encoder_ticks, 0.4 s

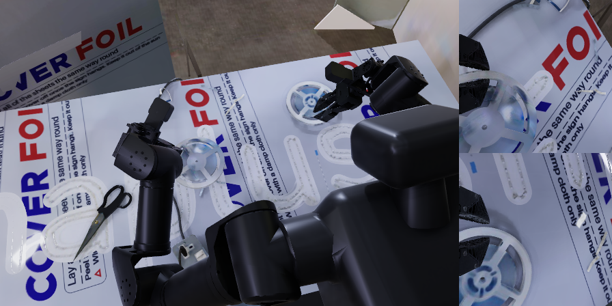R joints -27 -34 35 -111 18 60 72, 457 -129 64, 15 45 -88, 95 -31 1, 20. L joints -1 40 4 -120 -26 65 -81, 422 350 92, 34 -33 -88, -69 -72 0, 13. Camera -60 288 1009, 42 -10 -90, -23 -97 0
1738,1664,2446,786,2253,2734,2865,20,2033,2504,2096,683,1747,2788,1122,13

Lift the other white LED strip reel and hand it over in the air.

1738,1664,2446,786,2253,2734,2865,20,1826,2470,1842,753,1728,2770,1105,0
